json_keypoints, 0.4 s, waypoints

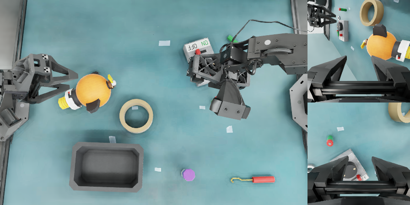R 46 -108 99, -3 30 -95, 15 95 29, 50. L 25 228 168, 11 -80 -59, -23 55 -80, 52. Camera -151 35 781, 20 -2 -98, 0 -100 2
{"right": {"points": [49.5, -143.2, 213.5, 41.2, -140.6, 88.9, 51.7, -74.7, 109.0]}, "left": {"points": [11.7, 324.2, 238.3, 16.4, 247.9, 139.0, 33.4, 207.9, 196.8]}}

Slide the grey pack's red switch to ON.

{"right": {"points": [123.2, -118.3, 217.2, 112.7, -143.6, 95.3, 107.5, -74.5, 101.3]}, "left": {"points": [1.1, 340.0, 224.4, 13.7, 273.8, 118.8, 9.2, 226.2, 172.7]}}
